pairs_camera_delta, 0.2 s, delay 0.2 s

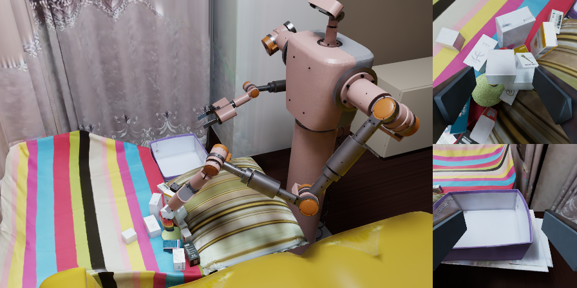R -66 -111 1950, -87 49 -4, -33 -52 79, 78. L -152 219 1439, -48 49 73, 55 -48 68, 60. Camera 1122, 0 -83 -56

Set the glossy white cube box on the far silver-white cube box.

R: position x=+1 y=+0 z=+2 rotation rx=+0.2 ry=+0.0 rz=+0.1 | L: position x=-13 y=+17 z=+12 rotation rx=+0.3 ry=-0.3 rz=+0.2 grip=-1
